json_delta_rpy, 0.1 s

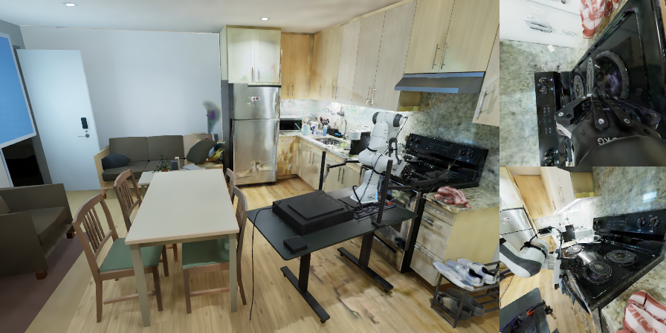R 503 -34 117, 75 -56 -35, -30 18 -94, 6. Camera -1745 -1291 899, 42 85 -32, 90 -44 0

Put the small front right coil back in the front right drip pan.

{"arm": {"rotation": {"roll": -0.1, "pitch": -0.1, "yaw": 0.1}, "grip": 0.00}}
